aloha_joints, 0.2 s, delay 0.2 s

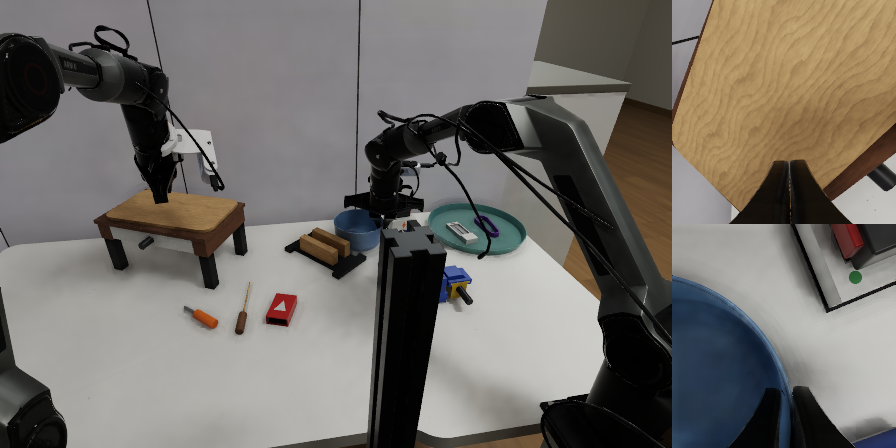R joints 21 134 -103 -22 45 51, 512 -172 54, 36 -12 -93, -29 -96 1, 5. L joints -10 112 -89 16 49 61, 478 255 196, 46 11 -88, -87 -13 -47, 0. Camera -224 70 498, 85 -16 -50, -18 -98 0
[-0.168, 1.955, -1.558, 0.284, 0.852, 1.070, 0.00, 0.364, 2.341, -1.789, -0.385, 0.792, 0.882, 0.05]

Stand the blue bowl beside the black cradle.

[-0.197, 2.224, -1.933, 0.363, 1.013, 1.272, 0.00, 0.367, 2.343, -1.792, -0.387, 0.783, 0.886, 0.00]
